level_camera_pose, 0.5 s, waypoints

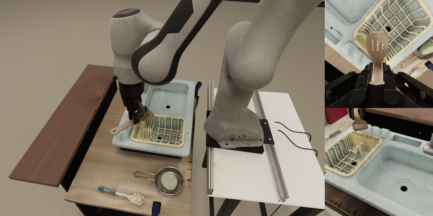R -89 525 473, -2 99 -10, 60 -7 -80, 20. Camera 688, 1 71 70, 100 -1 0
R478631368498599490560493420020

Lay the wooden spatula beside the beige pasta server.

R457630342494599491541494409000
